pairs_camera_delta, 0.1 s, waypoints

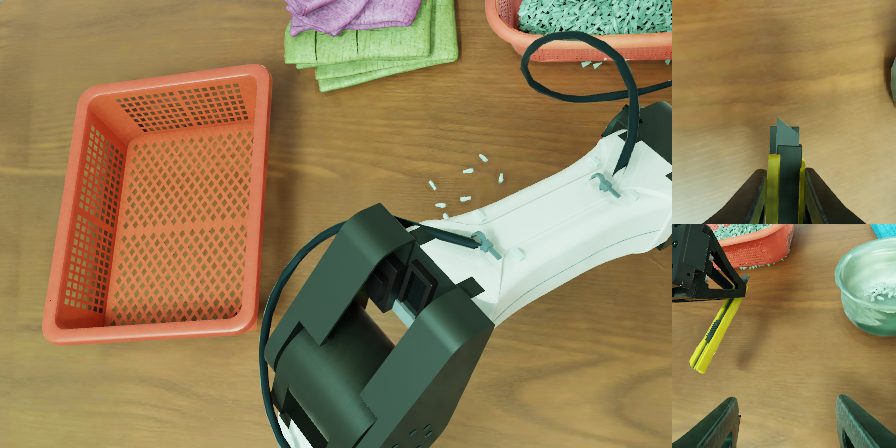R 431 87 644, -1 -63 78, 100 -6 -3, 46. L 364 -41 786, 60 -3 80, 79 16 -59, 17. Camera 852, -27 -40 -88

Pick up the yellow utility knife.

R: position x=-56 y=-43 z=+2 rotation rx=-1.4 ry=-27.8 rz=+2.4 grip=-1 | L: position x=-64 y=-28 z=-36 rotation rx=-11.3 ry=+19.7 rz=-22.5 grip=-17
